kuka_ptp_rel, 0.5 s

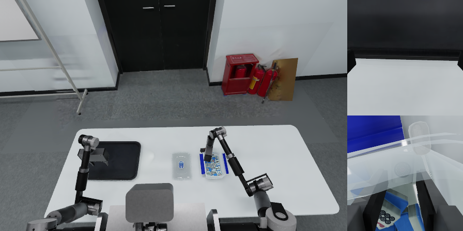R joints 140 -75 -121 -66 34 105 -54, 543 -289 23, 0 0 -100, 97 -25 0, 22. L joints -110 -86 102 -112 -10 132 -16, 456 425 139, -3 1 -100, -2 -100 -1, 82. Camera -62 -64 1258, 63 0 -78, -2 -100 -2

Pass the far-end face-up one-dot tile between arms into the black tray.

R: PTP_REL {A1 -0.14, A2 -0.14, A3 -0.16, A4 0.81, A5 -0.15, A6 -0.84, A7 -0.26}
R: GRIP(23.3)
